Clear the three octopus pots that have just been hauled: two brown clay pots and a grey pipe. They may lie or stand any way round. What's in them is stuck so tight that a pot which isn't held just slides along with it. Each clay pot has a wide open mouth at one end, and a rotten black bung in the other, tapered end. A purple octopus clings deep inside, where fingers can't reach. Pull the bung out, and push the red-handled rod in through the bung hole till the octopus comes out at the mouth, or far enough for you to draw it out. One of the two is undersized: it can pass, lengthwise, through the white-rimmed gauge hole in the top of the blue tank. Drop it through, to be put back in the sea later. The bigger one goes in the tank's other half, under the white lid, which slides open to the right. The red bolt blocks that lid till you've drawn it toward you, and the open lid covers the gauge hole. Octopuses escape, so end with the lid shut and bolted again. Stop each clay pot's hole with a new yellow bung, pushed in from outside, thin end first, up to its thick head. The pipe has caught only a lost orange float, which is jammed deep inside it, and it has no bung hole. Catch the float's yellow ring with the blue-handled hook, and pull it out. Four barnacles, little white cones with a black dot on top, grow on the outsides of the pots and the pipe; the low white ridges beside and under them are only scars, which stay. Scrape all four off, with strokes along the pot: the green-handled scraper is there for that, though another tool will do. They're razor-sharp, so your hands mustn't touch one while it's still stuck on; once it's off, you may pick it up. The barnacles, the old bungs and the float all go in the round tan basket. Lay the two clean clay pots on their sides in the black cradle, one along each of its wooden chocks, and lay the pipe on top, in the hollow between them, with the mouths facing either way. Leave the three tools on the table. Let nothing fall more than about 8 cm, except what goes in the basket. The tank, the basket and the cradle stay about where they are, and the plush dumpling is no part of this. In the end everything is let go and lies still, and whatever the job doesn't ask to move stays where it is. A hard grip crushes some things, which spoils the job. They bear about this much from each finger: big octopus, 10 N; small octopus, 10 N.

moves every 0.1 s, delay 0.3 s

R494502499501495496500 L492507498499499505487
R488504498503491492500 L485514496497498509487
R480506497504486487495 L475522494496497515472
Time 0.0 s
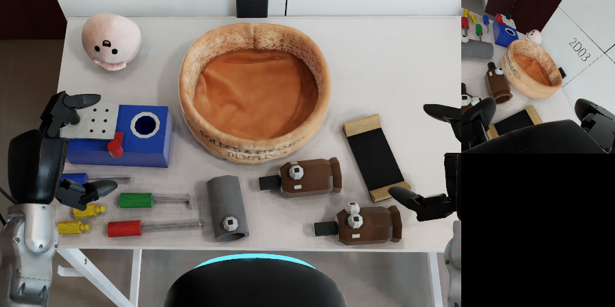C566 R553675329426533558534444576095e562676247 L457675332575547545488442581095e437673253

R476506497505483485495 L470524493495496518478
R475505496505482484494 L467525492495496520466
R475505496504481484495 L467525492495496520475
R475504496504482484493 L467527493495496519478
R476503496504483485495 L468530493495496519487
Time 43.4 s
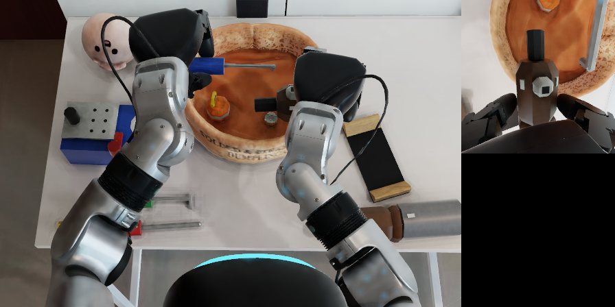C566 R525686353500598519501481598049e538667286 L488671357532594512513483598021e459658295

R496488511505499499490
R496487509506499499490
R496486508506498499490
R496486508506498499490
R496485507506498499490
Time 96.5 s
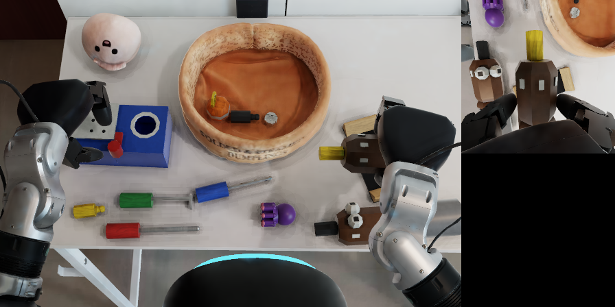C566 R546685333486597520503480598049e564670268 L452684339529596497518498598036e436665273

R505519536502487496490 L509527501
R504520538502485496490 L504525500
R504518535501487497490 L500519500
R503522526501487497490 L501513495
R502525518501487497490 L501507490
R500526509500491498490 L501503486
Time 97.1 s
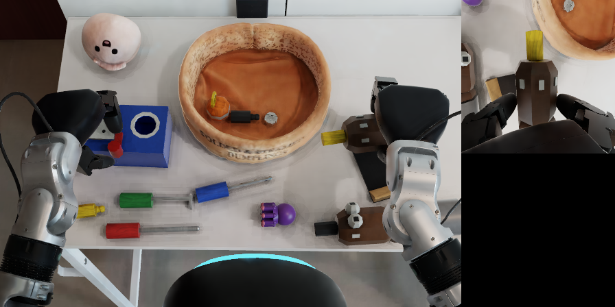C566 R548691344489597522487476596049e563669272 L455692339530595497518497598036e438668272

R497523504499495500490 L500499487
R497520502 L499498487
R498517502 L499499486
R498511502 L499499491
R498504501 L499499496
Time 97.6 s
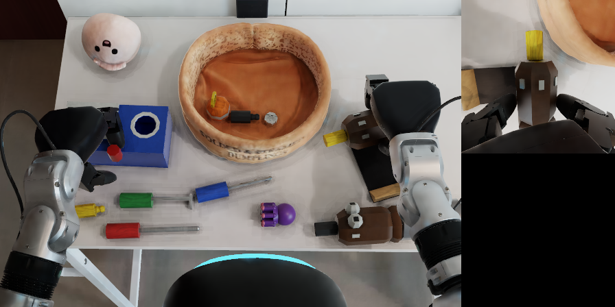C566 R549700350489597522474476594049e561667276 L455695334530595497518498598036e437669268

R497500502500499500521 L499493501
R497499502500499500521 L499488504
R497499501500499500519 L493477508501500503490
R498500501500499501513 L488469511503500505490
R498500500500500501509 L488475509503500504492
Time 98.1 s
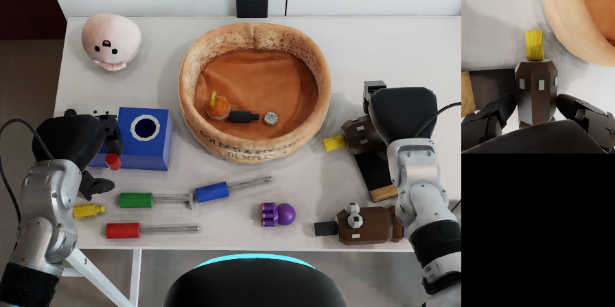C566 R549704350489597522474476593051e560668277 L455693331530595497519497598036e436669266

R499500500500500500507 L484483514503500503484
R500500500500500500506 L477489519502500503486
R499500500500500500506 L469489525503500504490
R499500500500500500505 L478495516
R500500500500500500505 L478502516501500502493
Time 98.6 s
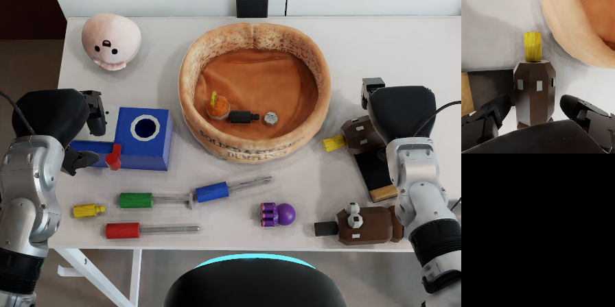C566 R549704350489597522473476593060e560668277 L449683337524597501519494598021e434665270

R500500500500500500505 L475505520502500502493
R500500500500500500505 L469506526503500503495
R500488499500500500505 L474521521503500504500
R501477497500500500505 L480533517503500505500
R501478498500500500505 L488531509501500505500
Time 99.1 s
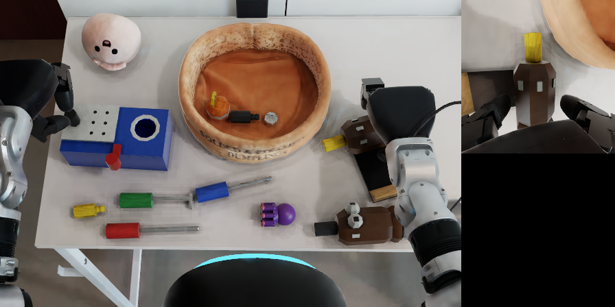C566 R549704350489597522473476593061e560668277 L438681347519598507520490598007e433659276

R502477488497503499506 L496525504499501503500
R502476478494505498506 L502520500
R503473476495506497506 L505517501
R500480472495505497507 L511509501
R501488466495505497507 L517505500
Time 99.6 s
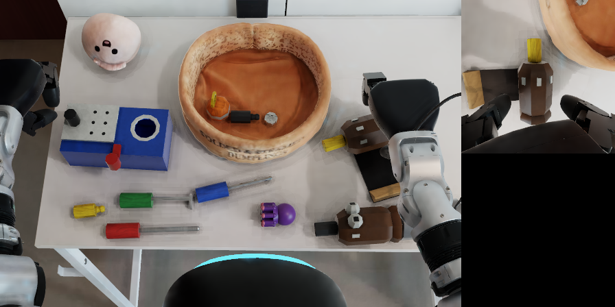C566 R548697348490598518473480594062e563667275 L432691352515598510519487597004e437657283

R501492460495506497506 L522500500
R500494474498504498506 L516499501
R499499474498504498506 L517498501
R501505469497504497506 L520499501
R501508463496504497505 L523499501
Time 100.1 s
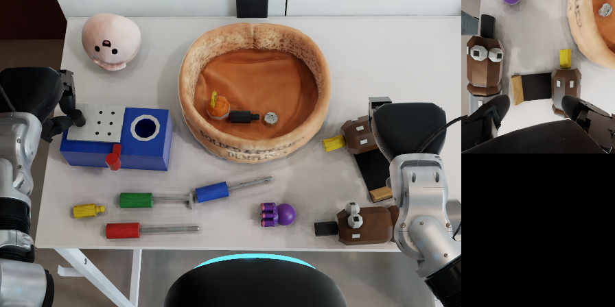C566 R547691334494599509478490597064e568667267 L437694352515598510520487597004e438660282

R501504474498503497505 L517499502
R501505480499503498505 L516499501
R501508482498503498505 L516499501
R502510481498503498505 L517499501
R501509485498502498505 L515499501
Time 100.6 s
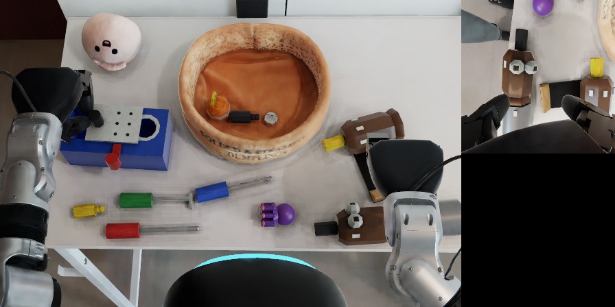C566 R546693321496600504482495598065e569669260 L443694351515598510520488597004e439663281

R501508487499502498505 L513499501
R501506490499502498505 L511499501
R502504493499501499505 L511500501
R502503496499501499505 L511500501
R502502497499501499505 L512500501
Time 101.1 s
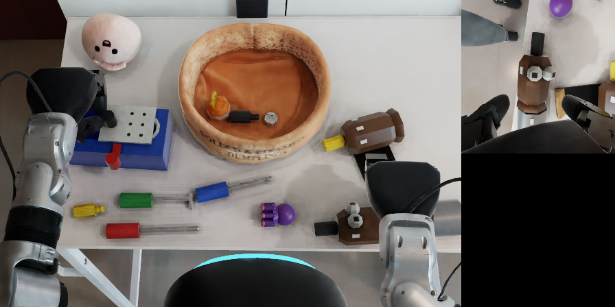C566 R545696315498600502484498599065e569670256 L448694351515598509520488597004e441665280

R502502497 L512500501
R503502498 L510500501
R503501498 L507500501
R502501499 L506500501
L506500501
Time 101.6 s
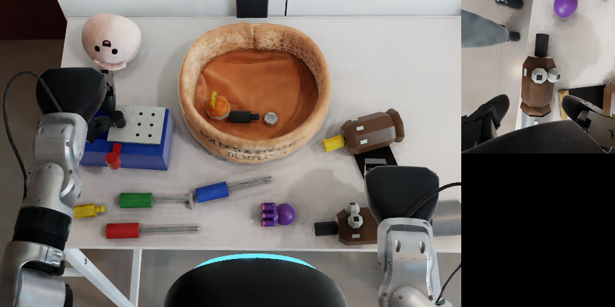C566 R545696314498600500485499599065e569670256 L451694351515598510519487597004e442665280

L506500501
L505499501
L504499500
L503499500
L502499501
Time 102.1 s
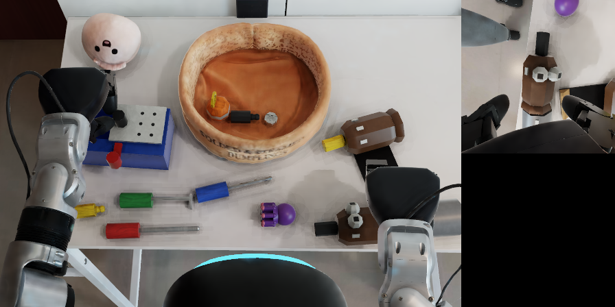C566 R546697314499600501485499599065e569670255 L452694351515598510519488597004e442666280

hold
hold
hold
hold
hold
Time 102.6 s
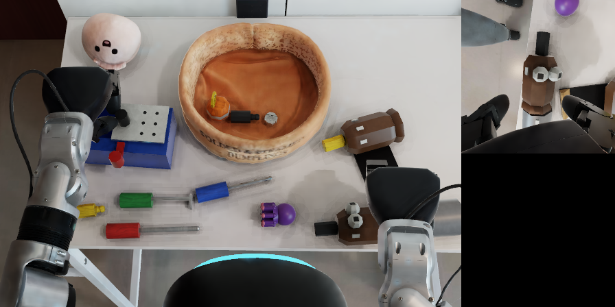C566 R546697314499600501485499599065e569670255 L453694351515598509521488597004e442666280

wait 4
L495488500
L491476500
L502466493499500498515
L513465487496499495515
L526476481496499495528
L530490479496498496525
L534498478497499497520
L522501484497499499513
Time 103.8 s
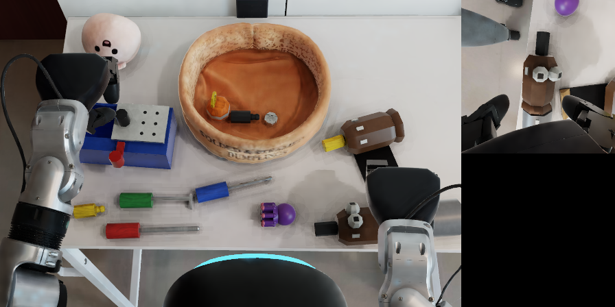C566 R546697314499600501485499599065e569670255 L455683349517598508521488597011e441664280

L521504485497499499519
L525508483497498499517
L533510479497499499514
L521507484498499500510
L521509485498499500516
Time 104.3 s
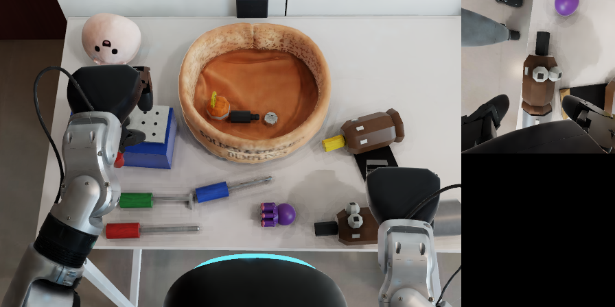C566 R546697314499600501485499599066e569670255 L468682342522597505521491597031e444668279

L525512483497498500514
L533514479497499499512
L521511485498499500509
L522512485498499500509
L526514483498499500508
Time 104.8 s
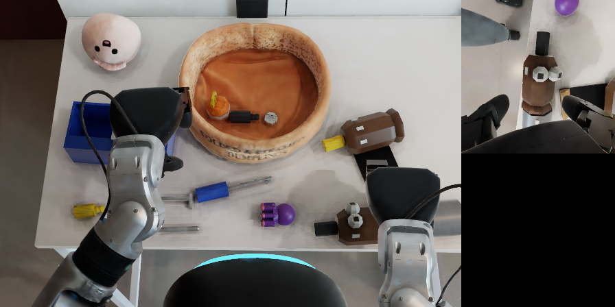C566 R546697314499600501485499599066e569670255 L481685335525597502520492598044e450673278

L534517479497499499507
L521514484497499500506
L520515485497499501505
L523517483497500500505
L528519482497500500505
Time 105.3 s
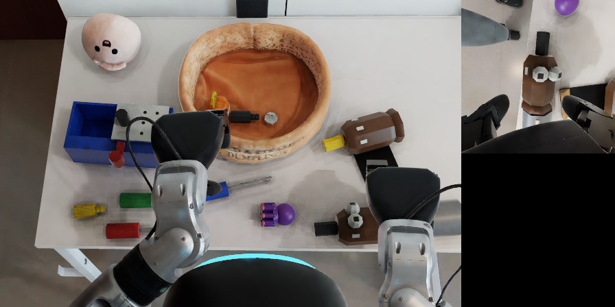C566 R546697314499600501485499599066e569670255 L493689329528596501520493598049e458676276

L523516484498500500505
L518514487
L515512488
L513511490499500500500
Re500500499 L508508492e503500499
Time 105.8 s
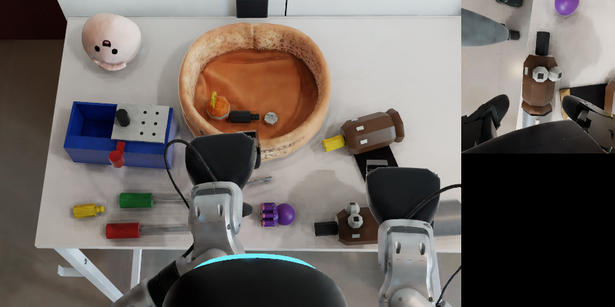C566 R546697314499600501485499599066e569670255 L503694323529596498519496598050e465679273

L506508492
Re501500499 L506507492e499499502
L507507492
Re501500499 L505506493e501500501
L506506493
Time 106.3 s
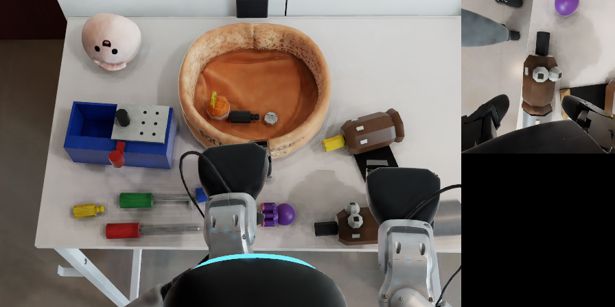C566 R546697314499600501486499599066e569670255 L507696321529596499518495598050e468679273

Re501500499 L505505493e501500501
L506506493
Re501500499 L505505494e500499501
L506506493497500499500
Re501500499 L505505494e501500501
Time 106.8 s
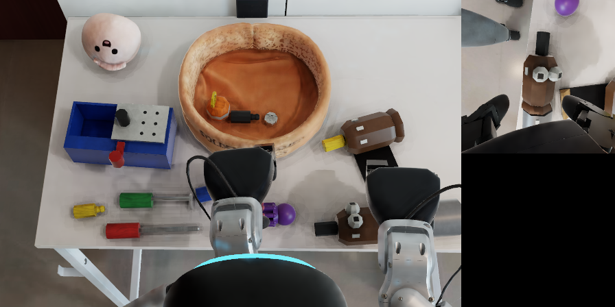C566 R546697314499600501485499599066e569670255 L508697320529596499518495598050e468679273

L505506493
L504505494
L503505494
L503504494
L502504495
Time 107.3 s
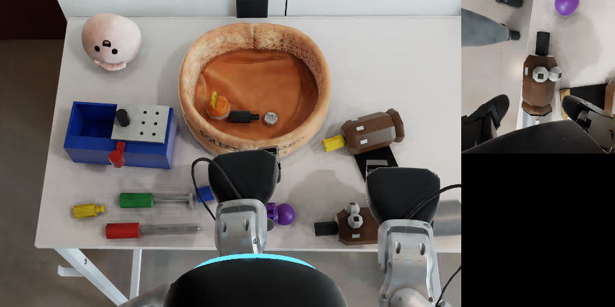C566 R546697314499600501485499599066e569670255 L510698320530595498518496598050e469678274

L502504495
L502504495
L502503495
L501502497
L500501498
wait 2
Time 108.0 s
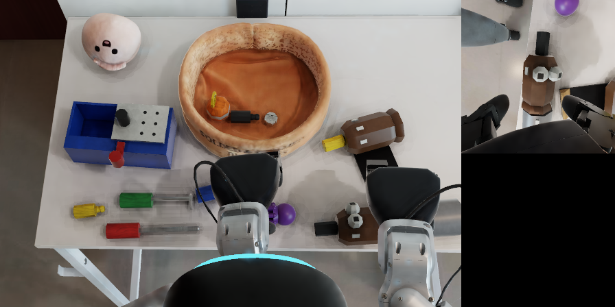C566 R546697314499600501485499599066e569670255 L510699319530595497518497598050e469678274

hold
hold
Le494494512
Le490486524
Le489480533
L500505496e492482525
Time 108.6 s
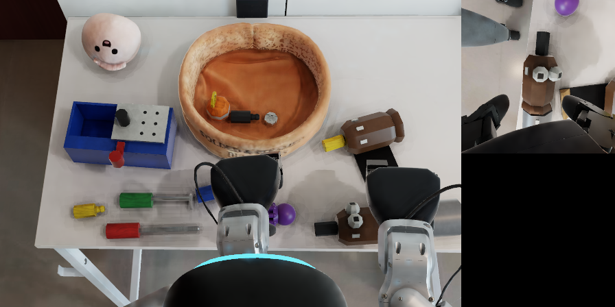C566 R546697314499600501485499599066e569670255 L510699318530595497518498598050e469678274

L498505497
L495503500
L494498505503499503500
L495497505503500503500
L497498503
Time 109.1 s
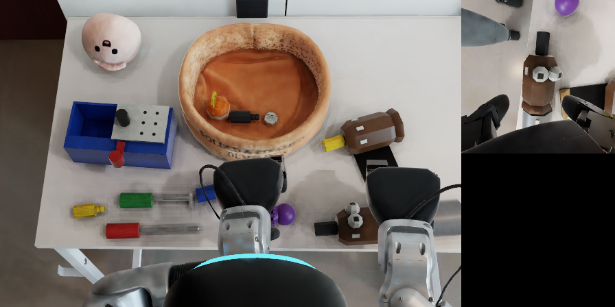C566 R546697314499600501485499599066e569670255 L511700317532595494519500598050e466673282

hold
hold
hold
hold
hold
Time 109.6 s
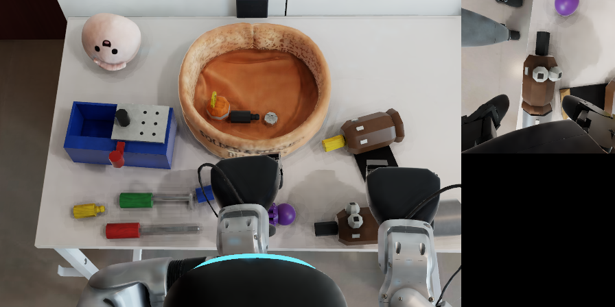C566 R546697314499600501485499599066e569670255 L510699318530595496519498598050e466672284

L500503501501499496500
L501507501501498491500
L501510501502497487500
L502509503503497485500
L504510503503498488500
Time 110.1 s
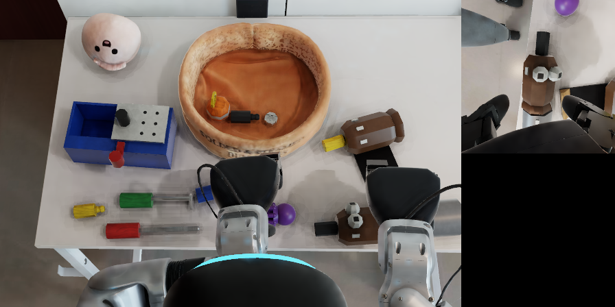C566 R546697314499600501485499599066e569670255 L510700318532595497518497598050e465673282

L506511503502499491500
L507514502501500495500
L507517500
L506512499
L504507498
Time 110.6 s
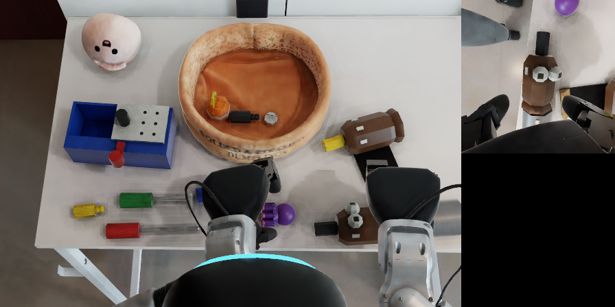C566 R546697314499600501485499599066e569670255 L510706319546589501513492599050e464679272

L503503497499501499495
L503502496499501499495
L503501496499501499493
L503501497499501499493
L503501497500501500493
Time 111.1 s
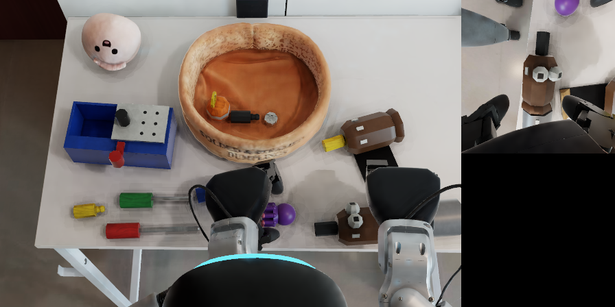C566 R546697314499600501485499599066e569670255 L511709320547588501513491599050e465680271

L502501498500501500493
L501500498500500500493
L500500500500500500493
L500500500500500500493
L500499501500500500493
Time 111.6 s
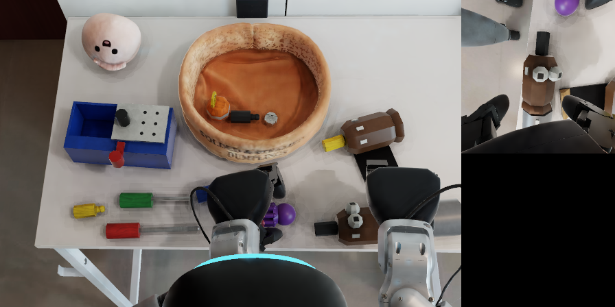C566 R546697314499600501485499599066e569670255 L512709319548588500514492599042e465680270

L500499500500500500493
L500499500500500500493
L500499501500500500493
L500500500500500500493
L500500501500500500494
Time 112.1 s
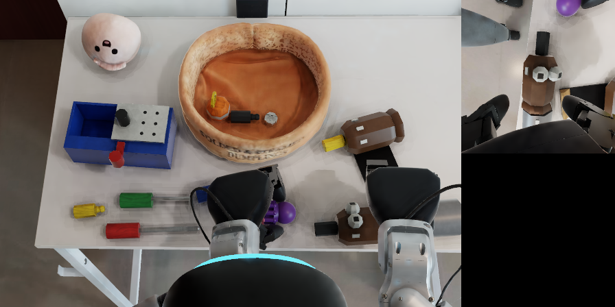C566 R546697314499600501485499599066e569670255 L512709319548588500514492599032e465680270

L500500501500500500495
hold
hold
L500500500500500500507
hold
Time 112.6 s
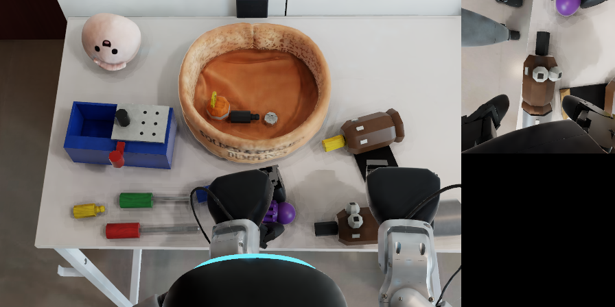C566 R546697314499600501485499599066e569670255 L512709319548588500514492599028e465680271

L497489500
L494477500
L483464504501500503500
L475460508501501505500
L464461513501501506500
L458464516500501505500e466479517
L458471518500500503500e468482507
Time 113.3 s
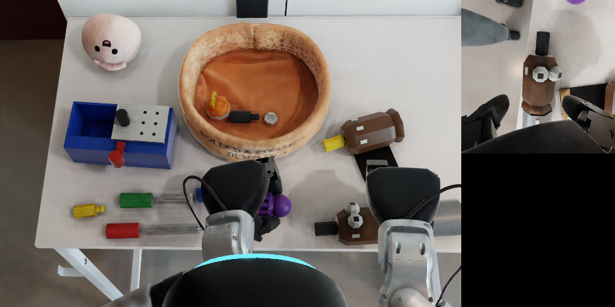C566 R546697314499600501485499599066e569670255 L509701320546589500515492599028e462677274

L462474520501500502500
L466476520502500502500
L466480519
L464482519501500501500
L463483520501500502500
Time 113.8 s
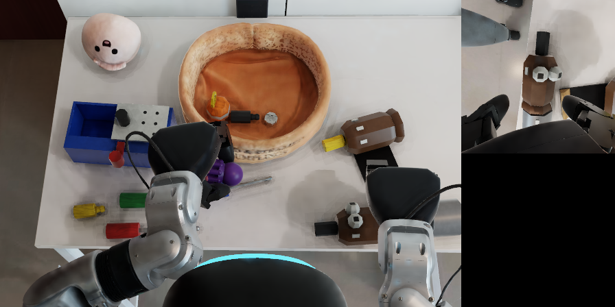C566 R546697314499600501485499599066e569670255 L492688327539592499517494598028e448669281

L461486520
L461487521500500502500
L460487522
L459491522501500501500
L459492523502500501500
